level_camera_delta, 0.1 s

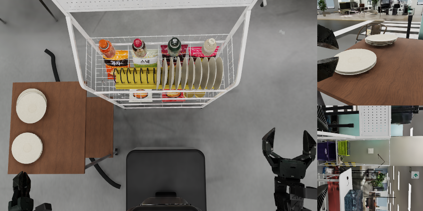R 400 733 10, 9 1 100, 100 0 -9, 94. L -658 1008 -216, -32 46 83, 18 89 -42, 14. Camera 1097, -4 99 10, 100 4 0

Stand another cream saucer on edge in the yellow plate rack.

R500500500 L508526510494494497501
